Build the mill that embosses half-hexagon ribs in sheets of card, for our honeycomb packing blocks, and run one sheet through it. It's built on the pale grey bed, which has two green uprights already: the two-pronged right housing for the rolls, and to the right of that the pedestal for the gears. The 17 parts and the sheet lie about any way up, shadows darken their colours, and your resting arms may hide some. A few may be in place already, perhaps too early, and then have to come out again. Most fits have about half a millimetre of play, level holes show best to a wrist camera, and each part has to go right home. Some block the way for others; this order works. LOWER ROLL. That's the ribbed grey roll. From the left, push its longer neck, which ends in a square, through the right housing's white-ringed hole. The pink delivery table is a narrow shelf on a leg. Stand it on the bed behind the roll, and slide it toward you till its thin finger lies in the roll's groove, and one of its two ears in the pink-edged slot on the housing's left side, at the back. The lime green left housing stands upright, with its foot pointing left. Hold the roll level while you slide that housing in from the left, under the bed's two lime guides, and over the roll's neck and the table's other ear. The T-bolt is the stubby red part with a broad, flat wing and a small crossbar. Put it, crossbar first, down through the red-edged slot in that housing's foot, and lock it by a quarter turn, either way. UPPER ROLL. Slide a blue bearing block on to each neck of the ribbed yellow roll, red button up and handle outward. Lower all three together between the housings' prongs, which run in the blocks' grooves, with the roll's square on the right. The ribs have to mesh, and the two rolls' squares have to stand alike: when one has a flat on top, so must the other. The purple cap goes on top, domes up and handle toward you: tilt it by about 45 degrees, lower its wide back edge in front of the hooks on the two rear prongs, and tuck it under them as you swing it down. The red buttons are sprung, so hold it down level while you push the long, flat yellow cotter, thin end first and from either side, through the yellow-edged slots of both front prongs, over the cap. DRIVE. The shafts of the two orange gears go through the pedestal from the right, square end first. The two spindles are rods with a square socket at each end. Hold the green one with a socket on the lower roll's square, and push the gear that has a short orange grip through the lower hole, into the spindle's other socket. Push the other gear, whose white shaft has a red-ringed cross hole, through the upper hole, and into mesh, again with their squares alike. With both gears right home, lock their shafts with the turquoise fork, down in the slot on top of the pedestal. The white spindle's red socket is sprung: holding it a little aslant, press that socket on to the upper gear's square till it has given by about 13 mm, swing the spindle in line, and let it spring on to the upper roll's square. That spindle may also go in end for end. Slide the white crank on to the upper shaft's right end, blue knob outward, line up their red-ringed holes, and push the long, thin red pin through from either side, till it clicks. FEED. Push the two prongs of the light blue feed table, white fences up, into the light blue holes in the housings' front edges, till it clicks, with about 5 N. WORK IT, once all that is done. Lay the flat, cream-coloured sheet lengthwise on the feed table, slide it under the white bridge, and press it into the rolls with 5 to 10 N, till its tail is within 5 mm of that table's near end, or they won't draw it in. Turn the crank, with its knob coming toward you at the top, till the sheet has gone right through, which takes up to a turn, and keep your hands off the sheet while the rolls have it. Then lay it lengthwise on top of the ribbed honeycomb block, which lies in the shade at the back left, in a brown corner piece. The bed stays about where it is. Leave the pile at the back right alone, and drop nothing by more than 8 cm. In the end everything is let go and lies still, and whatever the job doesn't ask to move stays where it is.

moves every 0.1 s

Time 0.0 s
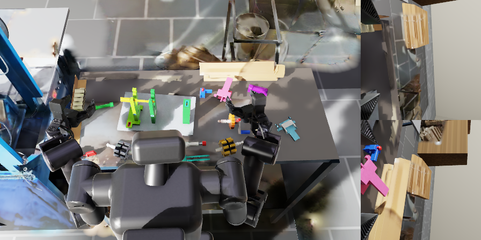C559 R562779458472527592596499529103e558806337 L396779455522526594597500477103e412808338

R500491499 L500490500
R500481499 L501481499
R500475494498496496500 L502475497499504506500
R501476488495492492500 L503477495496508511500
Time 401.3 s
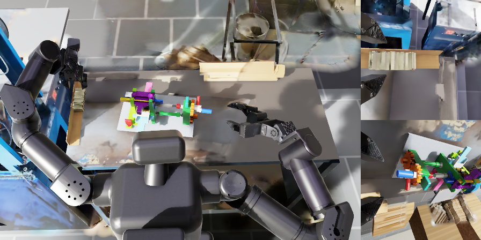C559 R547767422441552562507427568059e604744300 L381787472478595524598521506053e375717387

done
